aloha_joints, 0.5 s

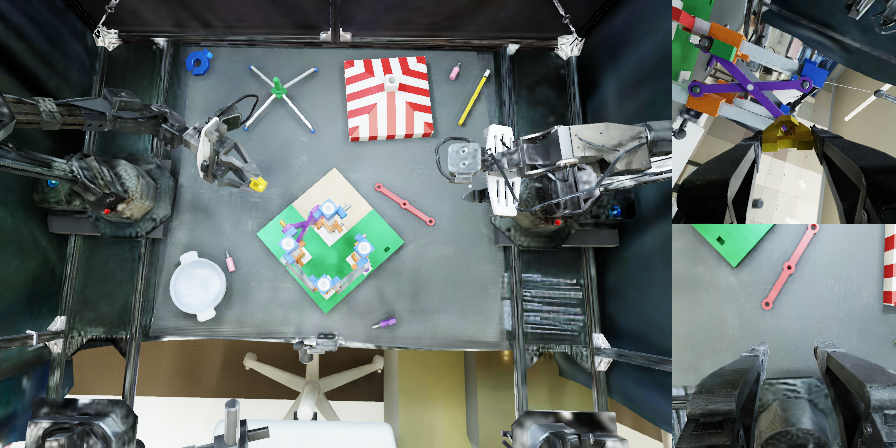R joints 5 -43 44 -2 69 6, -8 -260 210, 1 33 -94, 100 0 1, 33. L joints 35 -13 65 72 -69 -149, -8 143 207, -47 -88 -12, 31 -28 91, 37. Camera -218 -22 935, 18 1 -98, 3 -100 0
[0.616, -0.232, 1.137, 1.261, -1.198, -2.601, 0.61, 0.080, -0.753, 0.761, -0.044, 1.206, 0.109, 0.55]

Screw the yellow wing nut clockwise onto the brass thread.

[0.467, 0.019, 0.924, 1.327, -1.411, -2.857, 0.00, 0.080, -0.753, 0.761, -0.044, 1.206, 0.109, 0.56]
